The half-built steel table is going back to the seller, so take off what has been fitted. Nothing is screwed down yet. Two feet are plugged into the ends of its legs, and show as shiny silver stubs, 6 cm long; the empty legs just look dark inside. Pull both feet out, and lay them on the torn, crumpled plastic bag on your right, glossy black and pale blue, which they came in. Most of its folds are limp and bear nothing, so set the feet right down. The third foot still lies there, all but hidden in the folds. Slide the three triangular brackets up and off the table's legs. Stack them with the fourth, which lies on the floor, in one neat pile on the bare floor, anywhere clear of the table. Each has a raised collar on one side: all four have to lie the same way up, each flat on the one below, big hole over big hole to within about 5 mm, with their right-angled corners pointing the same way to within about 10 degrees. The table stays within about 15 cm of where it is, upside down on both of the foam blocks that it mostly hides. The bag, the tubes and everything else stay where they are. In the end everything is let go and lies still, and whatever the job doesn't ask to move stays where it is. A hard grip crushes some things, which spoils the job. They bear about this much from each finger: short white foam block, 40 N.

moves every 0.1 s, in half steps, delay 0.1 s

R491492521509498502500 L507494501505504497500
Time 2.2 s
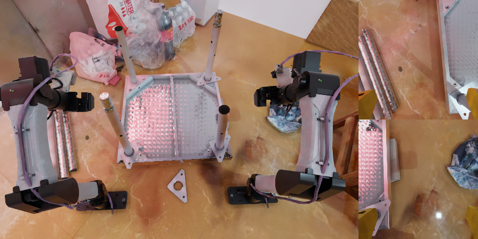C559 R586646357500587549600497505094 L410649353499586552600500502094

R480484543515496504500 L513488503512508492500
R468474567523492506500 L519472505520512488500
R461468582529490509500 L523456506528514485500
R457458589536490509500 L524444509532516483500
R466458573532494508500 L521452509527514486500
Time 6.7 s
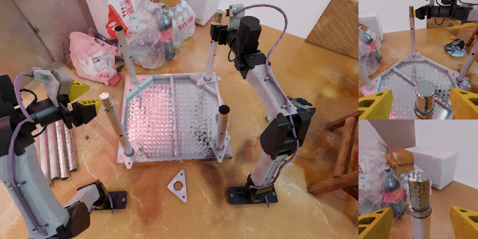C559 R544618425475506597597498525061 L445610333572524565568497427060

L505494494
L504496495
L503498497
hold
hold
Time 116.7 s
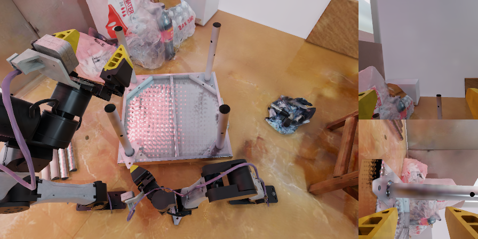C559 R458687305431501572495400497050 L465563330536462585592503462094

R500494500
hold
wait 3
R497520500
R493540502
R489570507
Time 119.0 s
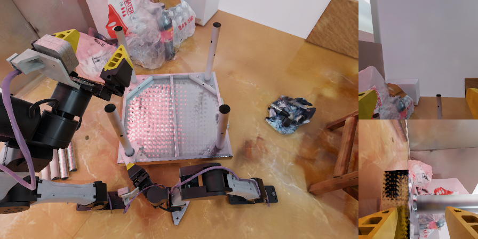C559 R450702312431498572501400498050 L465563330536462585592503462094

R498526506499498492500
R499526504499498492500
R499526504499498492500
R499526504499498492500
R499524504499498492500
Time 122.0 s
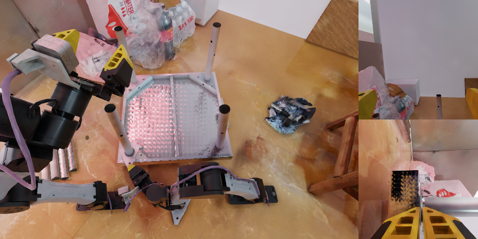C559 R449705313430500571498400498002 L465563330536462585592503462094

R505372507502500507499
R504332508503500515499
R503356505502500517499
R506362505503500515499
R506370505502500510499
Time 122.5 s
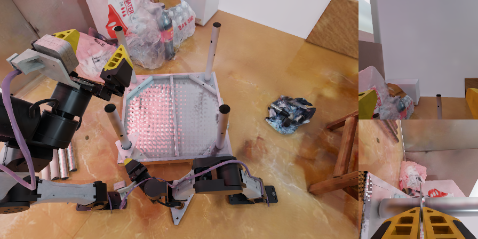C559 R450685314430498571501400498002 L465563330536462585592503462094

R505350507502500510499
R505318509503500515499
R502346507503500518499
R505350507504500517499
R506358505504500511499
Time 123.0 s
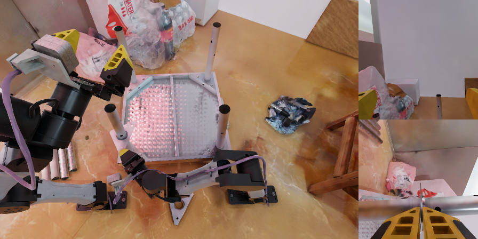C559 R450665315430495571505400497002 L465563330536462585592503462094

R508340506504500511499
R509348505503498518499
R511328506504498524499
R513332506503496521499
R512368505503498515499
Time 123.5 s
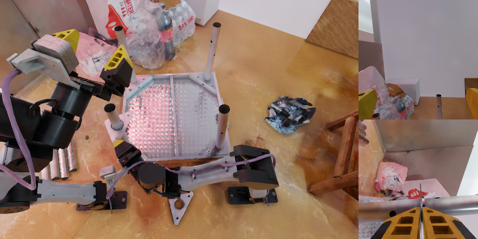C559 R449649316431494572505400496002 L465563330536462585592503462094

R512394502503496515499
R513422500504496514499
R513440500504496511499
R513442500503496513499
R513440500503496513499
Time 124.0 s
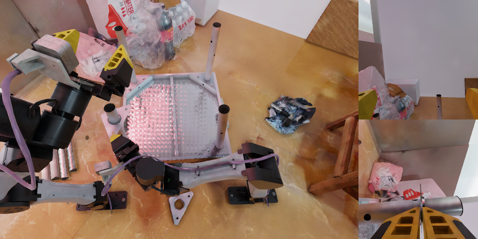C559 R449641316431493572506400496002 L465563330536462585592503462094

R513442500503498513499
R511448499503498513499
R508466499500500510499
R506488499
hold
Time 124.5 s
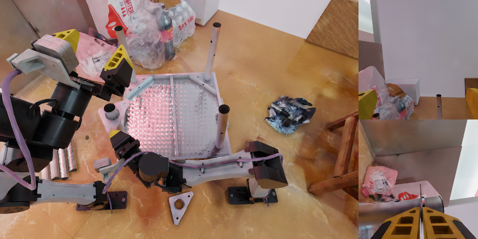C559 R450634316429489570510401495002 L465563330536462585592503462094

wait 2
R503478500497502497499
R503456503494502495499
R509430505490502490499
R513418506486500486499
R515434504484500479499
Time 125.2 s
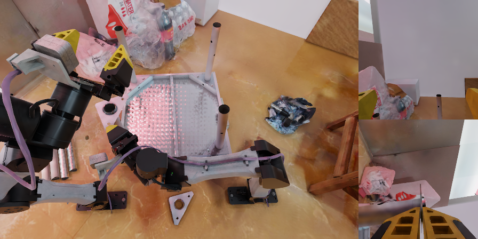C559 R451624317430489570512401497002 L465563330536462585592503462094

R529462511478498479499
R542494519474498478499
R542518522474498478499
R552522522469496487499
R560520518465494495499
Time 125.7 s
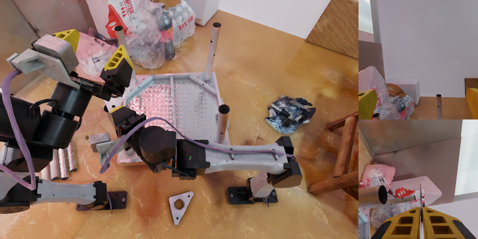C559 R460607320430499572512401510002 L465563330536462585592503462094

R564520517464494499499
R570520516461494504499
R571526515458494507499
R556536510462494502499
R558544509458494504499
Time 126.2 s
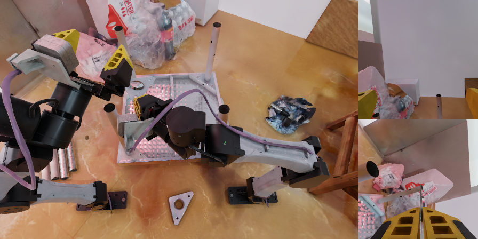C559 R476602325429506570520406528002 L465563330536462585592503462094

R557554506453494503499
R539560506460494498499
R541562503457496498499
R546564501452494502499
R551568501445496504499
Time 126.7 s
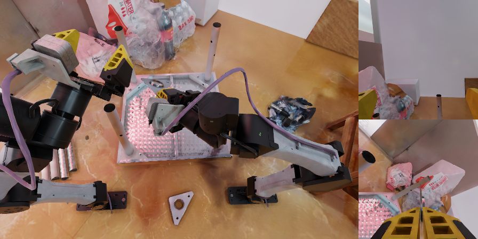C559 R491601328427514566530419550002 L465563330536462585592503462094

R557564500442496507499
R549564494440496510499 L511522496496504499500
R540568492438494509499 L524542493494508498500
R523568491442494507499 L535566492490510497500
R510568490446492502499 L539572491488510493500
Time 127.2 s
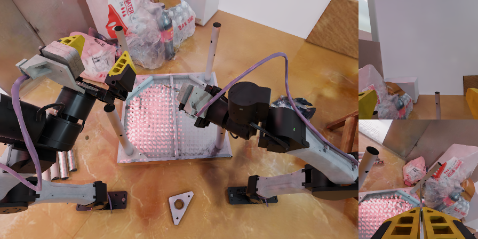C559 R506603329424522562541442571002 L468569329540465585591504459094

R503564490452492502499 L536574491488510490500
R496556492462494499499 L521548494490506487500
R498548490463494501499 L518546494490504487500
R499544492462496502499 L519548492489504485500
R502542494461496504499 L530566491488506490500
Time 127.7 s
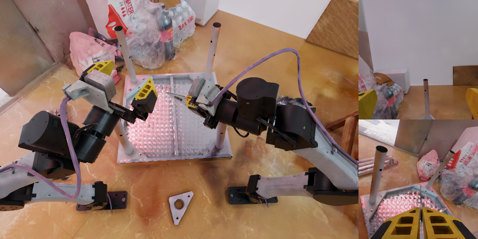C559 R509606329422528556542459581002 L477583328545470584589502454094

R499538494467496502499 L519550495490504490500
R499532492466496503499 L518548494489504491500
R499532492465496505499 L521550494489504491500
R501532493461498507499 L529562490489504494500
R499528494468498504499 L524550493491502495500
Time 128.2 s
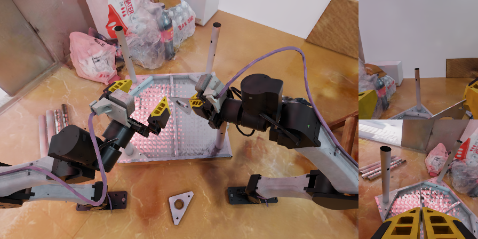C559 R511608329420532551545476586002 L484596326549476584586500450094

R498526493466496506499 L526552493491502495500
R498526493465496508499 L526554493491502495500
R499526494461498509499 L533568491490502500500
R496526492466496506499 L526554493492500501500
R495528491465496505499 L528554495493500502500
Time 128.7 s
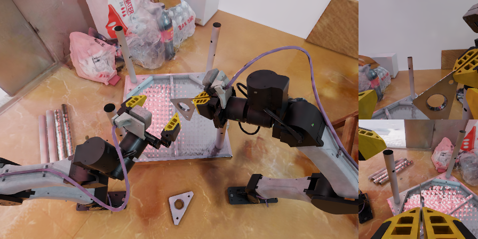C559 R513609330418533546547493588002 L491610324553482583585502447094

R495528493464496506499 L526554493493498502500
R497528495462498505499 L529560493492500504500
R497526495465498505499 L529556493492500504500
R495526491466496506499 L522546495493498502500
R498526490468498504499 L515536494494498501500
